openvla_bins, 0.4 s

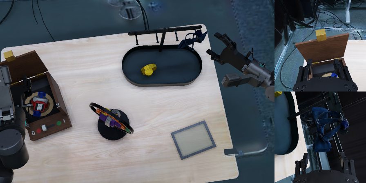R 266 -165 1105, -74 -60 30, 19 -62 -76, 70. L -350 -31 908, -26 -62 74, 96 -17 20, 50. Camera 1121, 0 -30 -95

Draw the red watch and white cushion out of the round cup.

128 128 128 128 128 128 251 132 154 163 105 113 144 176
